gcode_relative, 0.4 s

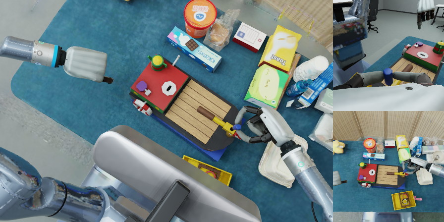R 403 -91 283, -60 72 -34, 77 64 1, 14, tips -13 104 111, -27 121 132, -31 81 85, -49 78 81, -63 79 64. L 302 327 240, -16 -6 -98, 34 -94 1, 35, tips 17 96 122, 36 128 135, 29 80 71, 47 78 67, 63 84 55. Camera 216 14 1083, 14 10 -99, 58 -82 0

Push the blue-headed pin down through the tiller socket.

T1 G91 G1 X-1.0 Y0.4 Z-8.7 A-3.1 B1.6 C-0.2 S0.0
T2 G91 G1 X0.0 Y0.0 Z0.0 A0.0 B0.0 C0.0 S41.9
